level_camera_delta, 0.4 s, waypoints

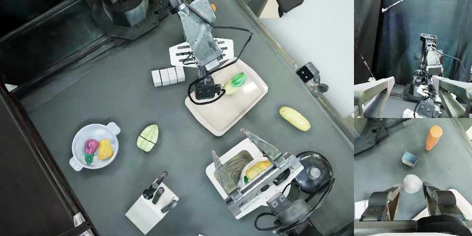R 58 673 338, -1 88 47, 99 -4 10, 36. L 99 487 54, -61 -25 75, 79 -15 59, 60. Camera 758, 0 98 21, 100 0 0

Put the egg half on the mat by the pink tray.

R507534517505498504480 L500500500500500500500
